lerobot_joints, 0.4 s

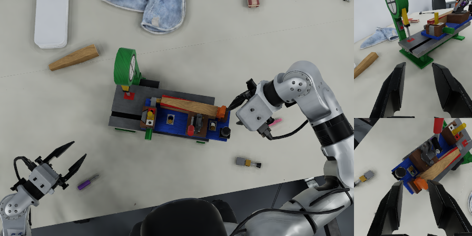R joints -66 -84 41 8 37 -17 90, 256 -160 169, -5 60 -80, 84 45 29, 30. L joints -7 79 -26 13 -65 -45 -52, 264 201 109, 56 -82 -14, -82 -52 -23, 34. Camera 81 8 926, 25 -5 -97, -21 -98 0
{"right_j1.pos": -66.3, "right_j2.pos": -83.6, "right_j3.pos": 41.4, "right_j4.pos": 8.0, "right_j5.pos": 36.9, "right_j6.pos": -17.2, "right_j7.pos": 90.2, "right_grip.pos": 36, "left_j1.pos": -6.7, "left_j2.pos": 78.7, "left_j3.pos": -26.4, "left_j4.pos": 12.9, "left_j5.pos": -65.1, "left_j6.pos": -44.6, "left_j7.pos": -51.6, "left_grip.pos": 41}

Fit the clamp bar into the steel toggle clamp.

{"right_j1.pos": -61.1, "right_j2.pos": -90.1, "right_j3.pos": 52.8, "right_j4.pos": 0.7, "right_j5.pos": 13.5, "right_j6.pos": -1.9, "right_j7.pos": 78.5, "right_grip.pos": 29, "left_j1.pos": -6.7, "left_j2.pos": 78.7, "left_j3.pos": -26.4, "left_j4.pos": 12.9, "left_j5.pos": -65.1, "left_j6.pos": -44.6, "left_j7.pos": -51.6, "left_grip.pos": 42}
